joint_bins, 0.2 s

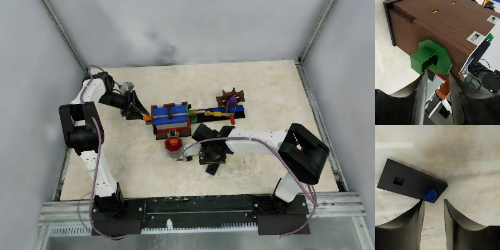R joints 56 93 53 -38 4 -39, 193 -83 35, 18 17 -97, 98 4 19, 27. L joints 6 117 92 -70 53 -6, 353 205 134, 4 -79 -61, 22 -59 78, 28. Camera -194 7 963, 51 2 -86, -2 -100 -4

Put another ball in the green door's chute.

128 129 127 130 128 128 76 128 128 129 128 128 128 76
